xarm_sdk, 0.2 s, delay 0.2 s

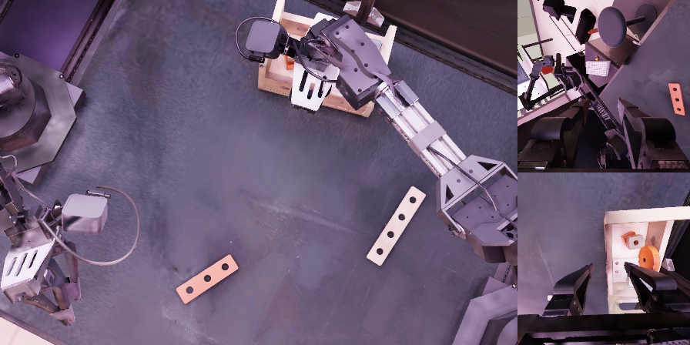R 251 29 103, -3 13 -99, 99 16 -1, 57. L -216 172 272, -42 -67 -61, 60 29 -74, 35. Camera -109 -52 1212, 16 8 -98, 43 -91 0
right.set_servo_cartesian([250.7, 29.1, 102.7, -179.3, -7.7, 99.1])
right.set_gripper_position(850)
left.set_servo_cartesian([-215.9, 171.9, 272.0, -129.2, 16.1, 135.0])
left.set_gripper_position(517)

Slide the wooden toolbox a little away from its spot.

right.set_servo_cartesian([256.9, 33.0, 112.4, -179.8, -9.9, 99.2])
left.set_servo_cartesian([-215.9, 171.9, 271.9, -129.3, 16.1, 135.0])
left.set_gripper_position(509)
